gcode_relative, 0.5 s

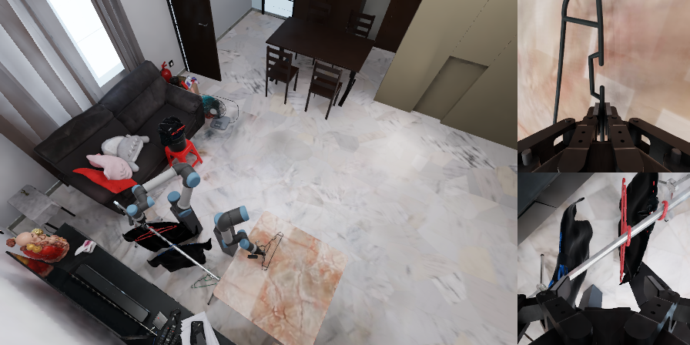R 333 -254 1064, 0 0 -100, -68 -73 -1, 85. L 59 703 761, -17 57 -80, 22 -77 -60, 5. Camera 608 923 3115, -47 -23 -85, -44 90 0

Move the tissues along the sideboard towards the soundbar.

T2 G91 G1 X0.8 Y0.4 Z1.5 A0.2 B-0.2 C0.0 S30.2
